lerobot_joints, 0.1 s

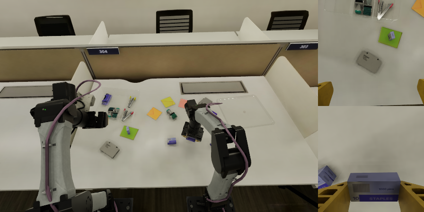R joints 9 104 73 -60 0 33, 314 -180 74, -1 -1 -100, -40 -92 2, 50. L joints 12 78 98 -83 7 10, 277 271 314, 45 -2 -89, 0 -100 3, 91. Camera -82 -7 858, 62 0 -78, -2 -100 -2
{"right_j1.pos": 9.2, "right_j2.pos": 103.5, "right_j3.pos": 72.7, "right_j4.pos": -60.0, "right_j5.pos": 0.5, "right_j6.pos": 32.9, "right_grip.pos": 53, "left_j1.pos": 12.1, "left_j2.pos": 77.8, "left_j3.pos": 97.5, "left_j4.pos": -83.5, "left_j5.pos": 6.7, "left_j6.pos": 10.2, "left_grip.pos": 96}

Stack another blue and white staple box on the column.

{"right_j1.pos": 15.0, "right_j2.pos": 105.2, "right_j3.pos": 76.2, "right_j4.pos": -61.3, "right_j5.pos": 0.0, "right_j6.pos": 29.7, "right_grip.pos": 7, "left_j1.pos": 12.1, "left_j2.pos": 77.8, "left_j3.pos": 97.5, "left_j4.pos": -83.5, "left_j5.pos": 6.7, "left_j6.pos": 10.2, "left_grip.pos": 96}
